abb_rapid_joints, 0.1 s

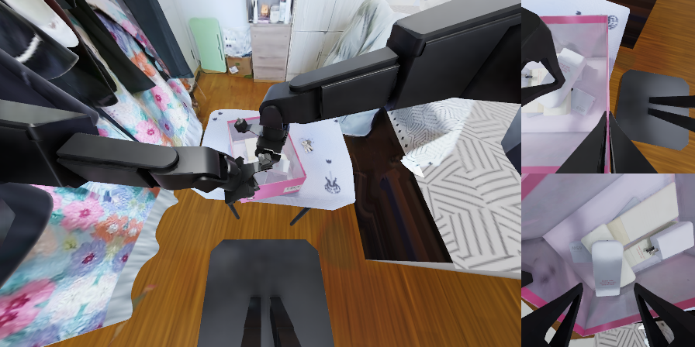R joints -88 17 110 -101 -89 -13 70, 496 -12 107, 0 -1 -100, 95 -31 0, 74. L joints 69 -42 -105 129 62 13 -43, 386 37 95, 11 -55 -82, -98 -19 -1, 2. Torso joints 120. Base. Camera 220 24 472, 49 0 -87, 0 -100 0
T_ROB_R: MoveAbsJ [-88.3,16.6,110.4,-100.8,-88.8,-13.1,70.1], vmax, fine, tool0;
T_ROB_R: g_MoveTo 73.9;
T_ROB_L: MoveAbsJ [69.4,-41.6,-105.4,128.5,61.6,13.2,-43.3], vmax, fine, tool0;
T_ROB_L: g_MoveTo 2.5;
Set_torso [120.0];
Set_base [0.0,0.0,0.0];

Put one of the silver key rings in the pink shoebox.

T_ROB_R: MoveAbsJ [-91.0,19.3,107.8,-103.3,-91.4,-18.9,71.1], vmax, fine, tool0;
T_ROB_R: g_MoveTo 74.0;
T_ROB_L: MoveAbsJ [69.4,-41.5,-105.2,128.4,61.5,13.2,-43.1], vmax, fine, tool0;
T_ROB_L: g_MoveTo 0.0;
